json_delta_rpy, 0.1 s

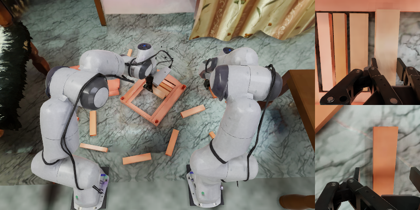R 551 -436 27, -1 -3 -100, -24 97 -2, 80. L 525 -40 63, -10 -13 -99, -79 61 0, 35. Camera -129 -30 1114, 46 -3 -89, -3 -100 2

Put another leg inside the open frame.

{"right": {"position": {"x": 0.3, "y": -0.3, "z": -0.2}, "rotation": {"roll": -0.1, "pitch": -0.1, "yaw": 0.0}}, "left": {"grip": 0.00}}
